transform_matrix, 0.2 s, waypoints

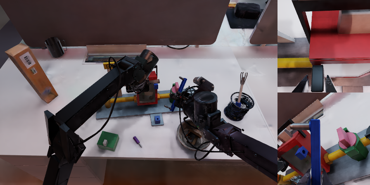R 424 -108 178, 89 29 -36, 1 -79 -61, 10. L 481 56 150, 51 7 -86, 14 -99 0, 12. Camera 0 1 707, 63 7 -77, 6 -100 -4
right matrix: 0.465 0.011 0.885 0.424 -0.538 -0.791 0.292 -0.108 0.703 -0.612 -0.362 0.178; gripper: 0.010
left matrix: 0.846 0.143 0.514 0.481 0.124 -0.990 0.071 0.056 0.519 0.004 -0.855 0.150; gripper: 0.012

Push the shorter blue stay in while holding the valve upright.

right matrix: 0.294 0.138 0.946 0.433 -0.291 -0.930 0.226 -0.098 0.911 -0.341 -0.233 0.144; gripper: 0.000
left matrix: 0.902 0.137 0.410 0.454 0.127 -0.991 0.051 0.051 0.413 0.006 -0.911 0.136; gripper: 0.008
